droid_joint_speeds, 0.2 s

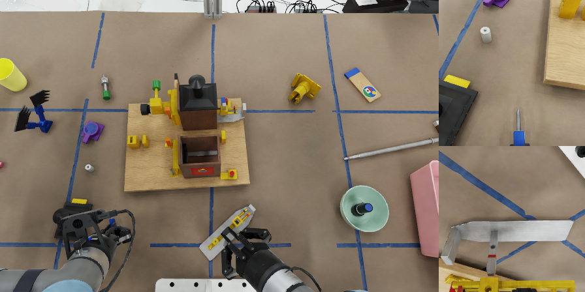R joints -6 -75 110 -46 51 220, 220 -45 101, 54 49 -68, -66 75 1, 16. L joints 0 -98 -121 -89 -62 -106, 239 250 46, 44 12 -89, 24 -97 -1, 11. Camera 187 -18 796, 35 -1 -94, 0 -100 1

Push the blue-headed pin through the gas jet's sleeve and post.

[0.00, 0.00, 0.00, 0.00, 0.00, 0.00, 1.00, -0.22, -0.12, 0.12, -0.49, -0.40, 1.58, 1.00]
